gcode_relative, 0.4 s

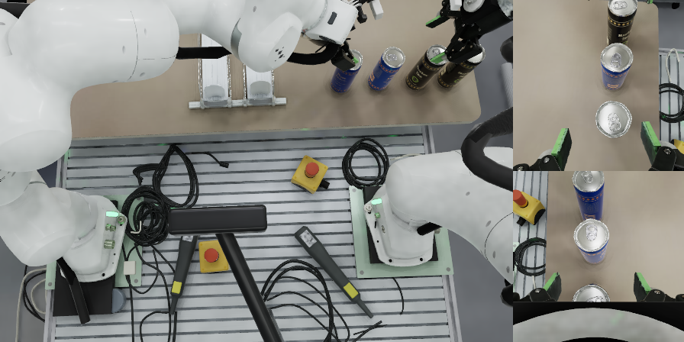R 323 -436 177, 2 48 -88, 100 -4 0, 80. L 323 -252 176, 10 -57 -82, -98 -18 0, 80. Camera -142 -24 992, 23 -2 -97, -5 -100 1

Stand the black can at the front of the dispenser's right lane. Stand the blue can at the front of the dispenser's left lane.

T1 G91 G1 X-4.6 Y-13.2 Z-0.7 A0.6 B-0.3 C2.2 S80.2
T2 G91 G1 X-4.3 Y-12.1 Z0.4 A0.0 B0.0 C0.0 S80.8
